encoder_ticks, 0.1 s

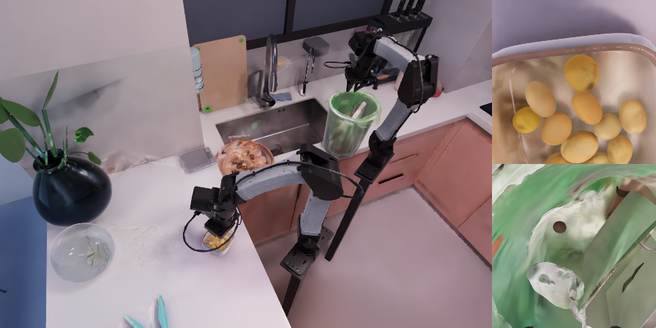R joints -30 81 78 -76 0 18, 236 -387 196, 17 -10 -98, -74 -67 -6, 29. L joints 36 88 56 -47 0 30, 239 427 73, 15 11 -98, 13 -99 -10, 13. Camera -139 727 969, 43 -49 -76, -75 -66 0
1704,2967,2932,1187,2048,2251,29,2463,3051,2687,1514,2050,2386,13

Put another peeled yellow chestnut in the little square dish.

1704,2967,2932,1187,2048,2251,29,2463,3051,2686,1515,2050,2388,8
